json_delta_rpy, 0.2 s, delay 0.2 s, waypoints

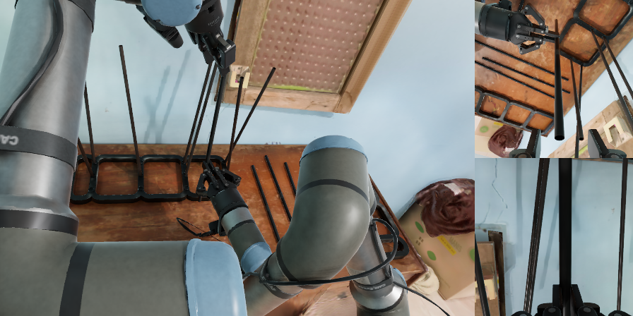R 523 9 234, 97 26 -1, -26 97 0, 11. L 523 35 550, 22 -40 -89, 87 49 0, 46. Camera -110 198 920, 67 -28 -69, -20 -96 20

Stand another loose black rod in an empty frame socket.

{"right": {"position": {"x": 0.0, "y": 0.0, "z": 0.5}, "rotation": {"roll": -0.4, "pitch": 0.3, "yaw": 0.6}, "grip": 0.00}, "left": {"position": {"x": 7.2, "y": -16.0, "z": -33.7}}}
